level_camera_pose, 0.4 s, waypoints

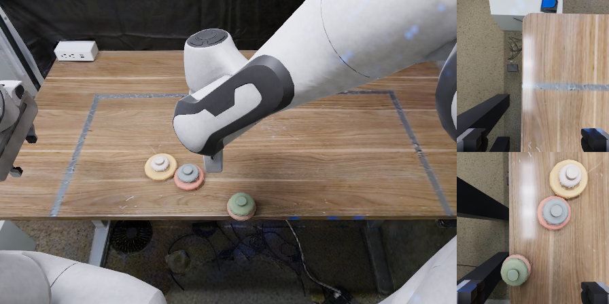R -29 585 470, 2 100 -2, 0 2 100, 78. L -441 558 432, 0 100 0, -2 0 100, 77. Camera 781, 0 79 62, 100 0 0
R493646368502600498500502600078 L390639358500600500498500600077

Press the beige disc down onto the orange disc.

R494645370500600500499500600078 L390639358500600500498500600078
